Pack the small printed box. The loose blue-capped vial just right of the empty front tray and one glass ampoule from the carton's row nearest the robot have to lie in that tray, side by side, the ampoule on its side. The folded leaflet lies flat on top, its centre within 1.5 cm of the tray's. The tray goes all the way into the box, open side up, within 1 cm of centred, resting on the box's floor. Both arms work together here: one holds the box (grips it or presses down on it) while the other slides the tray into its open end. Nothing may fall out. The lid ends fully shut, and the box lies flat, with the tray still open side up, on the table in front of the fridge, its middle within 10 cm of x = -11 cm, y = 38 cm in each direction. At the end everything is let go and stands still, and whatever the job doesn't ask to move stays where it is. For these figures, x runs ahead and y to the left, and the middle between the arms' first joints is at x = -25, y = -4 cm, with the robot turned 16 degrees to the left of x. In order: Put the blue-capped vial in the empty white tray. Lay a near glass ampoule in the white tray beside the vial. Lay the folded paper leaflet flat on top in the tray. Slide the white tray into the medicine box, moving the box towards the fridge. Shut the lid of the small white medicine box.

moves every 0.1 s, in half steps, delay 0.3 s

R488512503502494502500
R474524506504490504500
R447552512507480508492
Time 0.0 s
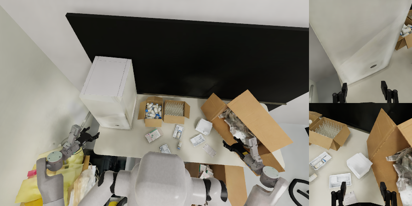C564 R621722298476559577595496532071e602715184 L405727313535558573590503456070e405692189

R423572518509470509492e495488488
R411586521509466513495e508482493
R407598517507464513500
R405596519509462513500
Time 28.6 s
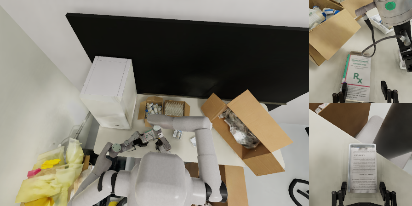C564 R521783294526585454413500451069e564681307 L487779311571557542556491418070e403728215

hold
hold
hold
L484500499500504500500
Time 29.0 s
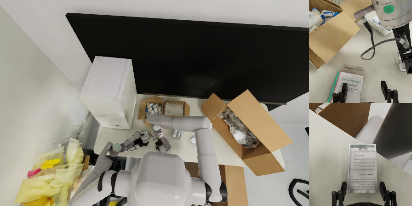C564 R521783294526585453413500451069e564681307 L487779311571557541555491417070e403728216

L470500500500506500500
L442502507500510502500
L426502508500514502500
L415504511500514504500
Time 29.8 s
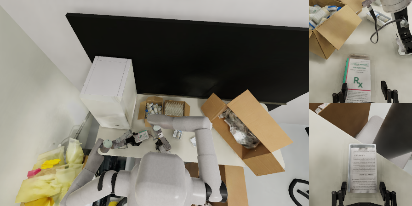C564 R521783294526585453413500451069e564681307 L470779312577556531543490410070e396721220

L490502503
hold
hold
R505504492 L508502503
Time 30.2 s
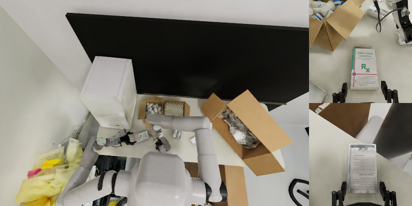C564 R521783294526585453413500451069e564681307 L464779313577557529541491409070e394719221

R511510483 L515506507
R511514483 L519510509
R507514489 L519512509
R504514494 L519512509
R502514496 L519512509
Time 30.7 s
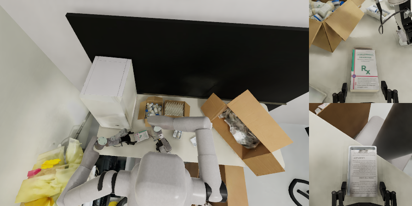C564 R522785292526585454413500451069e565682307 L466781314577557529540491409070e394720223

R502514498 L514506499
R502514500 L507502491
R502508500 L505506488
L501510490
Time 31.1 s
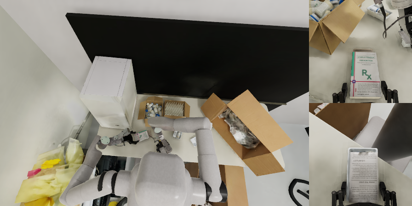C564 R523787291526585453413500451069e565684307 L469783315577557529540491409070e395722224

L501510492
L502512494
L500510494
L500506496
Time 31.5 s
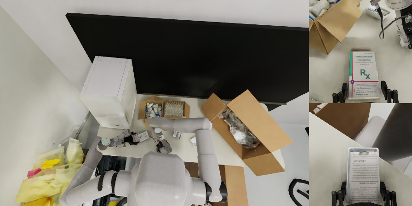C564 R523788291526584453413500451069e565685307 L470784313577557529540491409070e395722223

L500504498
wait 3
L500504498508500505500
L500504498519502511500
R500500500500502500491 L500506498512502505500
R500500500500502500491 L502506498
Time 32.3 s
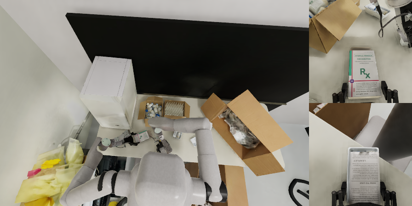C564 R523788291526585453413500451069e565685307 L470785313576557530540494409071e396722222

R500500498500500500487 L500508500
R498500498500500500490 L502506502
R498500500500500500491 L502502502500500500487
R500500500500500500491 L502500502500500500487
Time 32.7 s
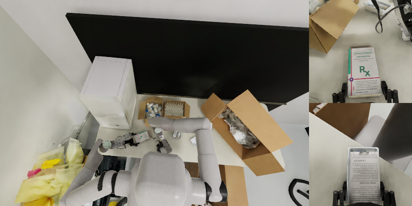C564 R523788291526585453413500451064e565685307 L470787312575557533540500408071e396722221

L502498502500500500488
L500498500502500500488
L500498500502500500488
hold
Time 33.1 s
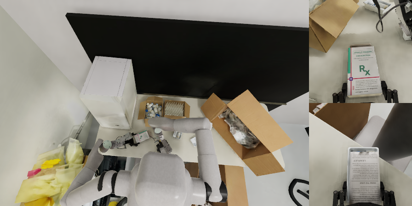C564 R523788291526585453413500451063e565685307 L470788312575558532540500408070e396723221

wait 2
R500482500500502500490 L508496493500508500490
R500466500500504500490 L513494485500518500490
R505474508502518500490 L518496479500526500490
R509490509502530500490 L520500476500530502490
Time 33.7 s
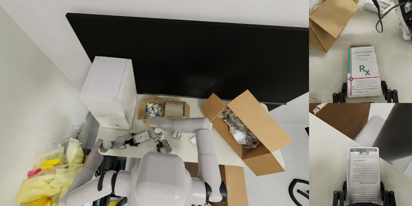C564 R523788291526584453412500452063e566684307 L470788312575557532539500408070e396722222

R513498509500544500490 L522500478502530502490
R515498509500552500490 L525498480502530500490
R517498513502560500490 L523504480500526500490
R517496513502564500490 L517508485500522500490
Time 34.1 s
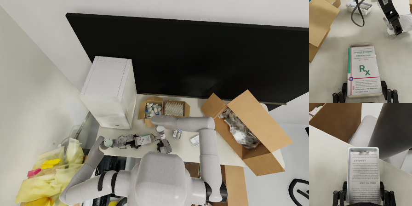C564 R523784291515584449404499471063e573680307 L475787306580558515519500402070e394723228

R519496515502568500490 L510504493500512500490
R517496517504572498490
R515494517504574498490e603508456
R513492517504574500490e602516448
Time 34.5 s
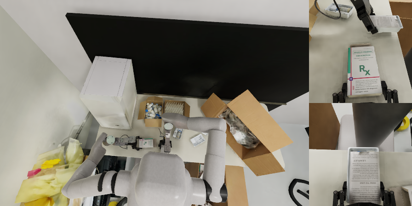C564 R525784293494585448401499511063e586679304 L479788303582558504504500400070e394724233

R507494513502576500490
R505494514502574498490
R501494514502570498490 Le492490507
R499494514502566496490e556526449 Le492490507
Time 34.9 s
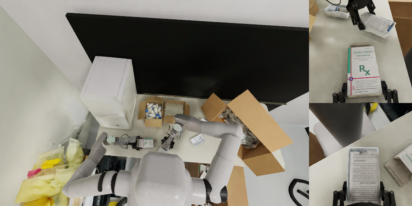C564 R527784298469587462422500562063e604679296 L479788303582558503504500400070e394724233

R495494512502560496490e545534456
R491494509500556498490
R491504509500546496490
R491512509500540496490
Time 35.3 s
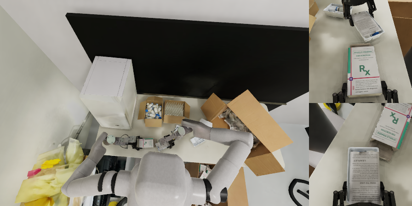C564 R527783303458589484462499593063e616682287 L479788303582558503504500400070e393724234

R492508501498520500490
R495504492
R498500498
hold
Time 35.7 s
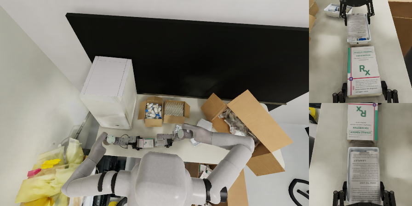C564 R525784306458591498494499600063e619687283 L479788303582558503504500400070e393723234

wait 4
R492508497
R483516493
R481512493
R484504495
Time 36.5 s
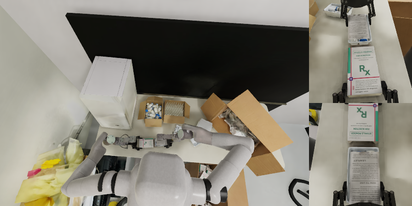C564 R525784305457590498495500600063e619688283 L479788303582558503504500400070e393723234

R488498499
R492496499
R490496499
R486498499
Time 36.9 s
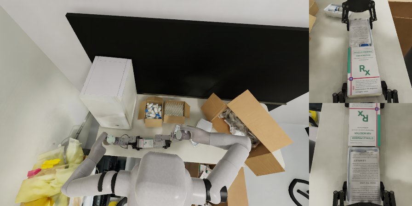C564 R522786304457590498495500600063e617690284 L479788303582558503504500400070e393723234

R484502499500500504490
R488508499500500506490
R486512499501500510490
R480512498499500512490
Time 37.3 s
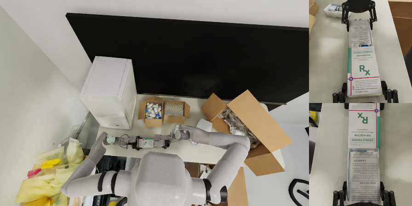C564 R520785304456590498495500600063e616691285 L479788303582558503504500400070e393723234

R490508497498502506490
R498504498
hold
hold
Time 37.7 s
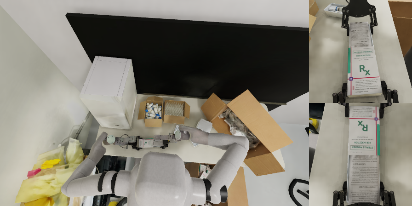C564 R517787304450587498495500600063e616693285 L479788303582558503504500400070e393723234

hold
R498502500
R496504500500500502490
R488504499
R484504501
R488502501
R496502500
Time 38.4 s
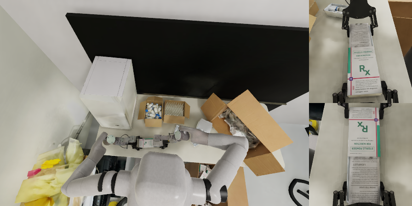C564 R516787304450586498495500600063e616693285 L479788303582558503504500400070e393723234

hold
hold
R490500501500500502490
R480500502
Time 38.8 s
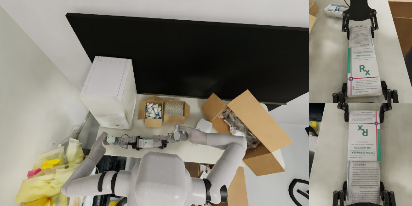C564 R514788304450586498495500600063e615694286 L479788303582558503504500400070e393723234

R472500500
R464500501
R460498499500498506490
R474500498
R486500501500500502514
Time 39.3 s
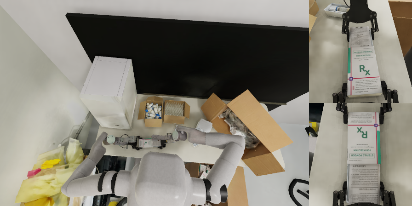C564 R510788304449586498496500600063e613696287 L479788303582558503504500400070e393723234

R492498501500500500507
R502498502500500506505
R510500503501500512500
R530506502498500526500
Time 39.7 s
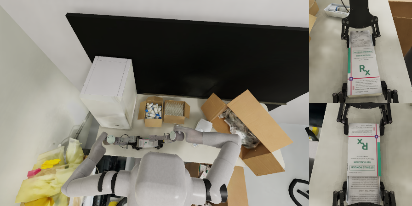C564 R507788304448585497495500600066e611697288 L479788303582558503504500400070e393723234

R542506503497502538500
R559514505495504539500e557522427
R556514502495504539500e541528433
R542514503496504528500
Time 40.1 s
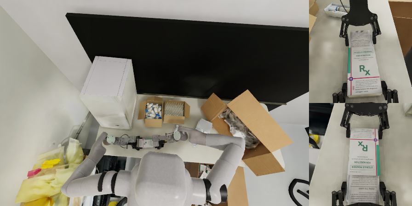C564 R509787304432573497494498600068e617698282 L479788303582558503504500400070e393723234

R530514500497502516500
R516502501499502508481
R514502501498502500481
R504498502500500500469
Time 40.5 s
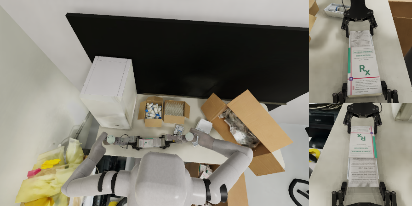C564 R517788305417556496495499600068e623702273 L479788303582558503504500400070e393723234

R498498500500500500479
R486498501500500500488
R474498500
R468496499
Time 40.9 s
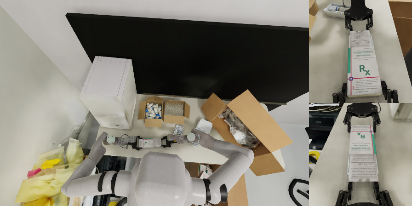C564 R518789305417556497496500600039e623702272 L479788303582558503504500400070e393723234

R468498497
R462498497
R456498495
R458496495e483522507
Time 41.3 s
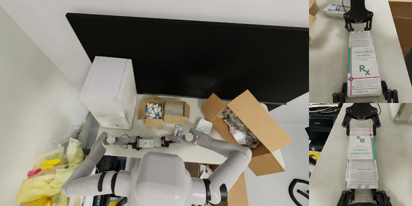C564 R514789305417556497496500600033e622703274 L479788303582558503504500400070e393723234

R463496495e486522503
R471498494
R476500496
R486498499
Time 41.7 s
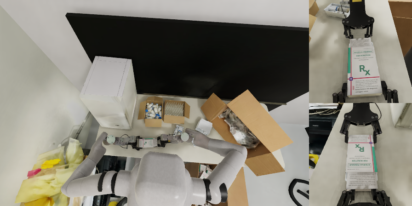C564 R506788305417556497496500600033e618706276 L479788303582558503504500400070e393723234

R494500500
hold
hold
hold
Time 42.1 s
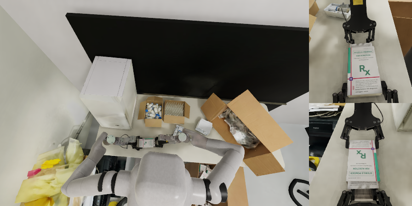C564 R503788304417556496496500600033e617708277 L479788303582558503504500400070e393723234

hold
R516500501
R534500501500498500500
R530490502
R514480505
R490482501
R476490500
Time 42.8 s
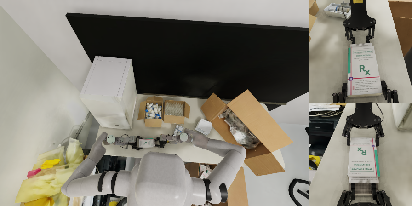C564 R506788304417556496495500600033e618707276 L479788303582558503504500400070e393723234

R476496498
R480494498
R488494497
R494496498e500508494
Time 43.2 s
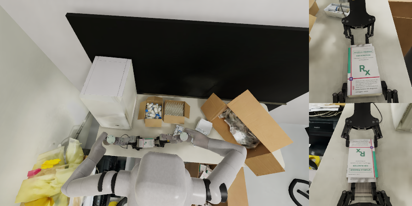C564 R505786304418556496495500600033e619706276 L479788303582558503504500400070e393723234

R496496498e502508494
R498496498
R500496498
R500496498
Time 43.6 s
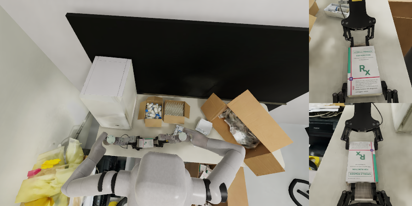C564 R503786304417556496495500600033e618707276 L479788303582558503504500400070e393723234

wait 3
R514500499500498502500
R532502499500498504500
R546514504500502504500
R555524506
R538524501498502502500 L500486500
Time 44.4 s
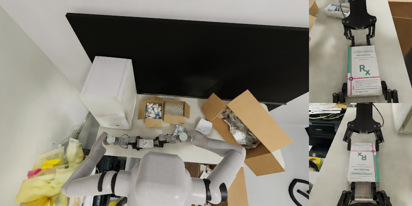C564 R504785304416554495494500600032e619707275 L479788303582558503503500400070e393723234

R520518502 L500472500
R506514500498500502500 L500460502
R498510498498500504500 L500458502
R486510497 L500474502
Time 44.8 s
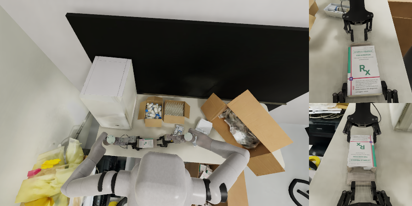C564 R512787305414551496494499600032e621707272 L479786303581558503504499400070e392722234

R478508498 L502488500
R484494499 L502494500
R494480500e507502489 L502494502
R496474502e509498487 L500496502
